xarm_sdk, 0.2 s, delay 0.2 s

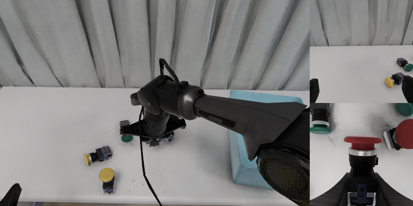R 387 -12 87, 27 4 -96, 17 -99 0, 25. L 184 287 189, 99 -2 -16, -2 -100 1, 101. Camera 4 -11 556, 75 -1 -66, -1 -100 1
right.set_servo_cartesian([386.6, -12.1, 87.2, 179.9, -16.1, 9.8])
right.set_gripper_position(215)
left.set_servo_cartesian([184.1, 287.2, 188.6, 177.6, -80.9, 1.2])
left.set_gripper_position(850)

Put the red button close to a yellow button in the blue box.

right.set_servo_cartesian([402.1, -67.0, 128.9, 179.3, -15.5, 11.6])
right.set_gripper_position(0)
